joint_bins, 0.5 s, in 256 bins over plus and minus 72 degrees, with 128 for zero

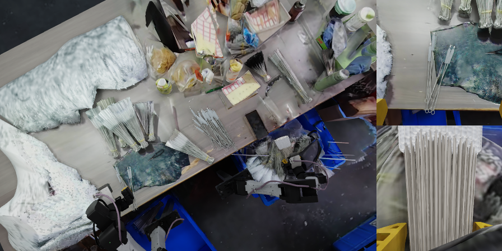R joints -115 127 69 -36 -41 -113, -45 -591 -52, 62 -23 -75, -13 -97 19, 54. L joints 14 78 97 -84 6 12, 274 280 298, 45 1 -89, 1 -100 0, 94. Camera 286 -95 1341, 10 -5 -99, -49 -87 0

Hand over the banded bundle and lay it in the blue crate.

128 130 127 133 128 129 37 128 128 128 128 128 128 255
